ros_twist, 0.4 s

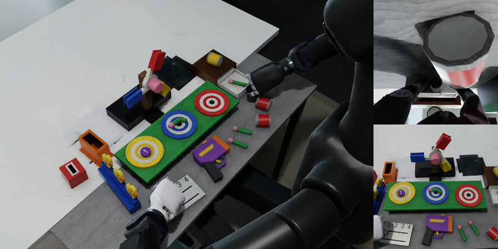R 441 -264 17, 64 0 -77, -1 100 -1, 23, tips 12 99 168, 13 141 185, -2 93 119, -22 96 123, -41 100 123. L 339 251 24, 27 1 -96, 2 -100 0, 24, tips 31 108 165, 32 154 173, 30 105 106, 50 108 102, 68 113 99. Camera -67 579 1036, 43 -45 -78, -72 -70 0

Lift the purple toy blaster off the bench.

right_twist: {linear: {x: -0.038, y: 0.025, z: 0.093}, angular: {x: -0.01, y: 0.06, z: 0.10}}
right_gripper: {position: 0.030}
right_thumb: {thumb_x: 0.000, thumb_y: 0.000, thumb_z: 0.000}
right_index: {index_x: 0.000, index_y: 0.000, index_z: 0.000}
right_middle: {middle_x: 0.000, middle_y: 0.000, middle_z: 0.000}
right_ring: {ring_x: 0.000, ring_y: 0.000, ring_z: 0.000}
right_little: {little_x: 0.000, little_y: 0.000, little_z: 0.000}
left_twist: {linear: {x: -0.004, y: -0.037, z: 0.071}, angular: {x: 0.00, y: -0.09, z: -0.07}}
left_gripper: {position: 0.030}
left_thumb: {thumb_x: 0.000, thumb_y: 0.000, thumb_z: 0.000}
left_index: {index_x: 0.000, index_y: 0.000, index_z: 0.000}
left_middle: {middle_x: 0.000, middle_y: 0.000, middle_z: 0.000}
left_ring: {ring_x: 0.000, ring_y: 0.000, ring_z: 0.000}
left_little: {little_x: 0.000, little_y: 0.000, little_z: 0.000}
